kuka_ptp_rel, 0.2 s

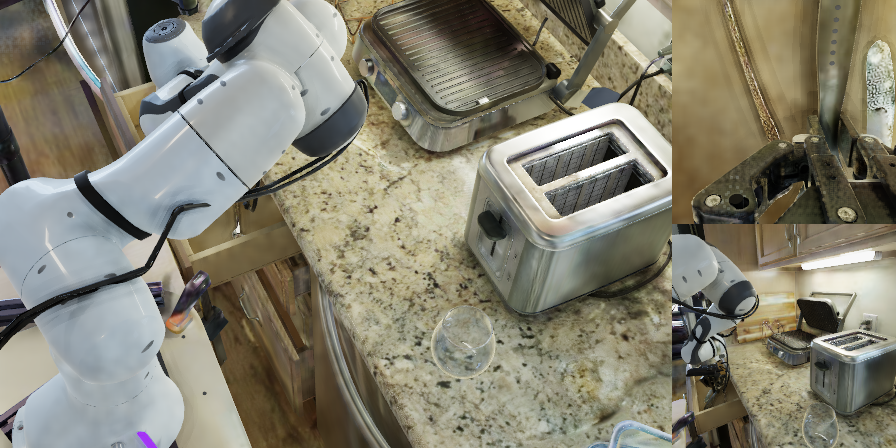R joints 12 67 47 -112 -84 133 54, 252 478 -144, 5 -5 -100, -85 52 -7, 17. Camera 47 -547 1052, 25 55 -80, 91 -42 0

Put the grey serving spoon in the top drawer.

PTP_REL {A1 -1.63, A2 -2.04, A3 -0.19, A4 -3.69, A5 -3.94, A6 3.94, A7 3.59}
GRIP(28.4)
